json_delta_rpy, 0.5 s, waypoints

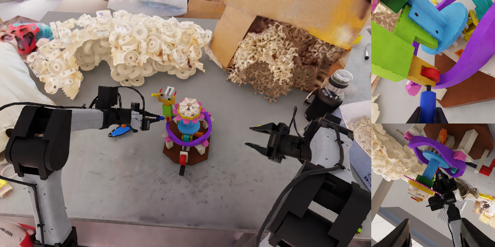R 354 -244 193, 44 80 -41, -85 22 -48, 45. L 468 77 94, 34 -87 -36, -71 1 -70, 13. Camera -48 -95 761, 60 7 -80, 12 -99 0

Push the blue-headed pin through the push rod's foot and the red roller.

{"right": {"position": {"x": -0.3, "y": 0.3, "z": 0.1}, "rotation": {"roll": 0.1, "pitch": -0.2, "yaw": 0.0}}, "left": {"position": {"x": -7.3, "y": 2.0, "z": 6.6}, "rotation": {"roll": -0.3, "pitch": -0.4, "yaw": 0.7}, "grip": 0.00}}
